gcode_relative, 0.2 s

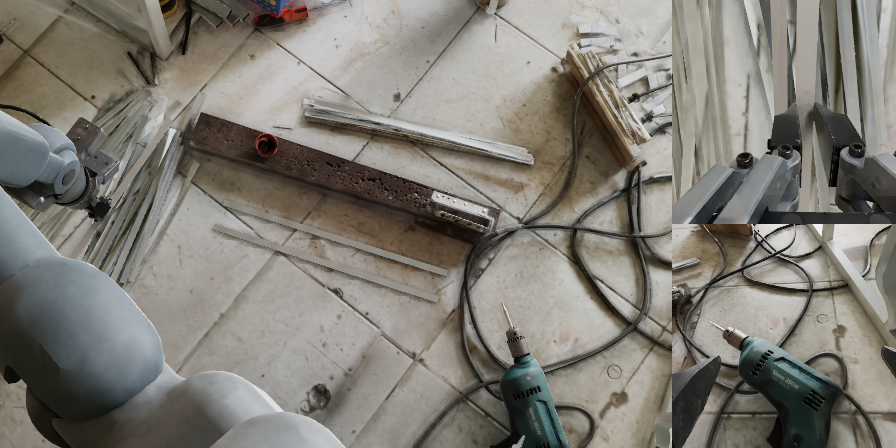R 301 -205 229, 80 14 -58, 16 -99 -3, 101. L 84 567 79, 0 0 -100, 24 -97 0, 11. Camera 110 35 1441, 17 17 -97, 70 -71 0

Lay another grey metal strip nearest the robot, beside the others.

T2 G91 G1 X12.4 Y-21.7 Z9.2 A0.1 B0.2 C-2.4 S0.0
